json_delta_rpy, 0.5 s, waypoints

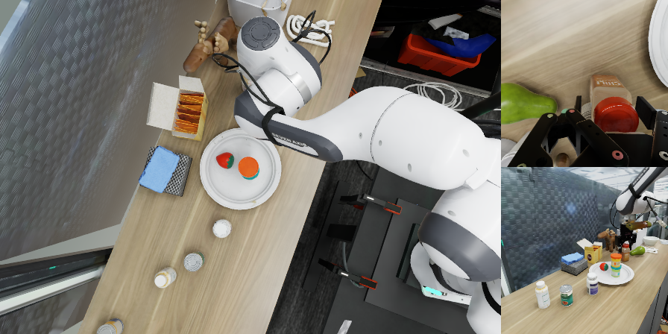R 607 -220 66, -1 0 -100, 39 92 0, 71. Camera 502 80 1040, 6 -12 -99, -93 -38 -1

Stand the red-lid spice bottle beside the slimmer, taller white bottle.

{"arm": {"position": {"x": -0.5, "y": 0.7, "z": 1.6}, "rotation": {"roll": 0.0, "pitch": -0.4, "yaw": -0.8}, "grip": 0.19}}
